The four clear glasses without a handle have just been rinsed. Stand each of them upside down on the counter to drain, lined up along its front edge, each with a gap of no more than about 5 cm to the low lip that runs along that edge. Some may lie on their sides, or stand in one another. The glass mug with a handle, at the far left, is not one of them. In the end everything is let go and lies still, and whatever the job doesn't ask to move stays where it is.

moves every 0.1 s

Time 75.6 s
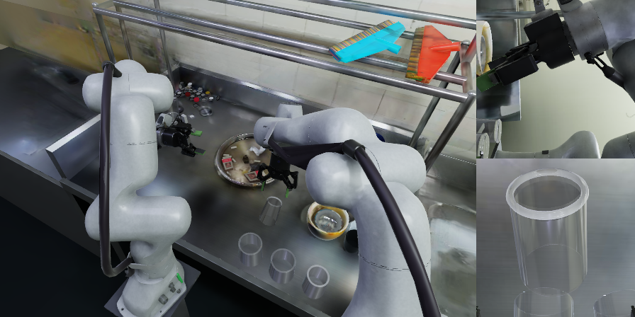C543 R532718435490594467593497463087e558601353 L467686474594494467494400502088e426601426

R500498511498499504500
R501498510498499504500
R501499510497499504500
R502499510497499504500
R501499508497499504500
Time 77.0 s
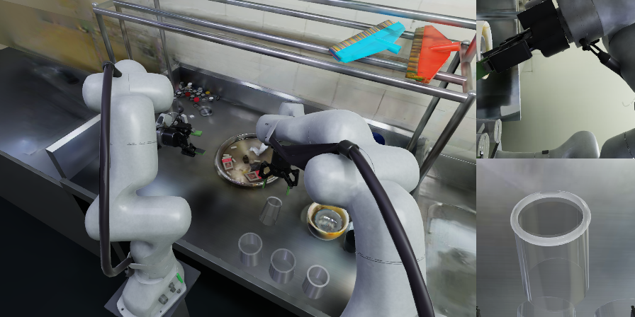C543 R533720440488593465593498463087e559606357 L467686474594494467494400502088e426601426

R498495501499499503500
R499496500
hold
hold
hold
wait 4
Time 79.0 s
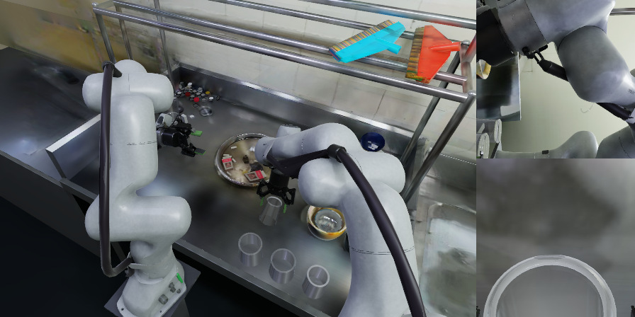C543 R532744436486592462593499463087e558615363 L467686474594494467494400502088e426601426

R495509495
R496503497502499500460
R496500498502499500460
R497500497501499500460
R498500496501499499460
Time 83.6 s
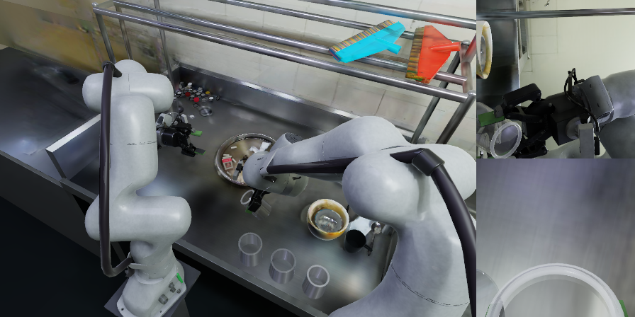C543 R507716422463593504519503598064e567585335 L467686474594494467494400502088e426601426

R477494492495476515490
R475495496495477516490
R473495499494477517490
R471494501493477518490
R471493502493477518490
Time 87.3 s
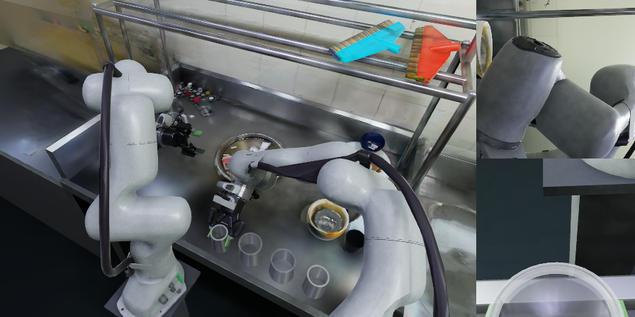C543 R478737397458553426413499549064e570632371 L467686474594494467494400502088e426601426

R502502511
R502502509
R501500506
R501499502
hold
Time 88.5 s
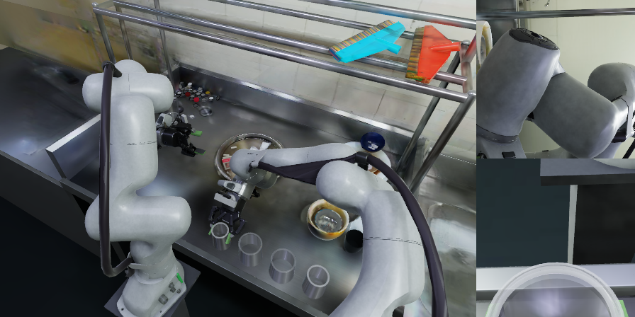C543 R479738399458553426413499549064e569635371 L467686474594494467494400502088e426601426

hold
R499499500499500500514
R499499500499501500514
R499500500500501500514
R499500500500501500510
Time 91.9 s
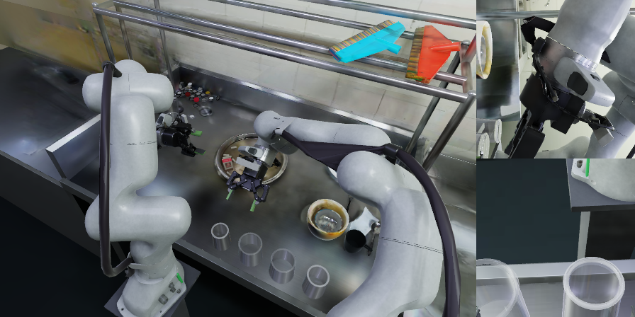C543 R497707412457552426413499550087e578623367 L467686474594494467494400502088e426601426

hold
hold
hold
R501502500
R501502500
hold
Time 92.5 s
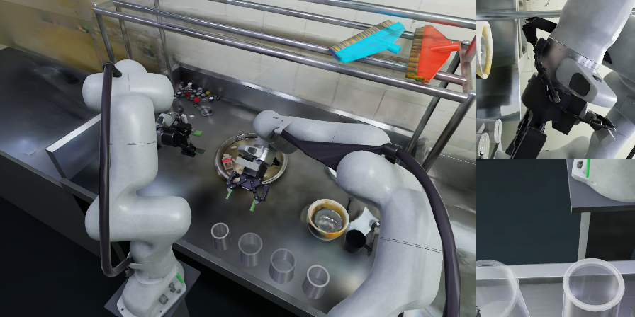C543 R497707412458552426413500549087e578623367 L467686474594494467494400502088e426601426

hold
hold
hold
hold
hold
hold
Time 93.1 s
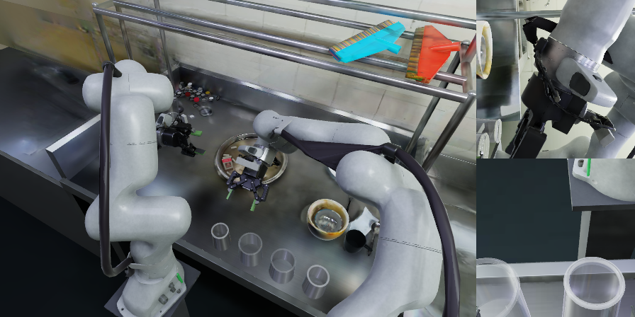C543 R497707412458552426413499549087e577622367 L467686474594494467494400502088e426601426

hold
hold
hold
hold
hold
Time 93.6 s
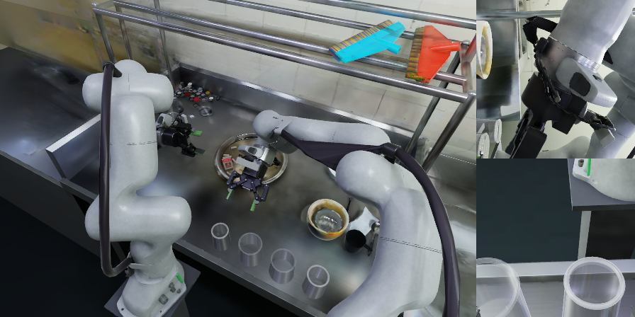C543 R497707412458552426413499549087e577622367 L467686474594494467494400502088e426601426

hold
hold
hold
hold
hold
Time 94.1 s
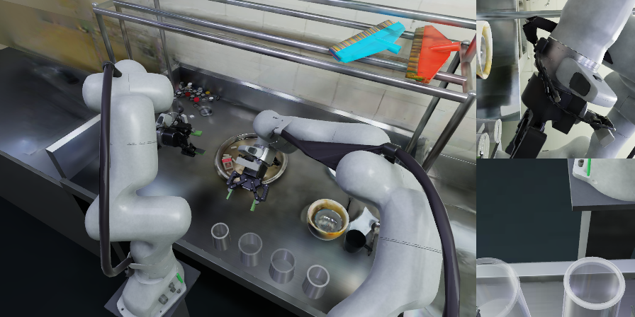C543 R497707412458552426413499549087e577622367 L467686474594494467494400502088e426601426

done
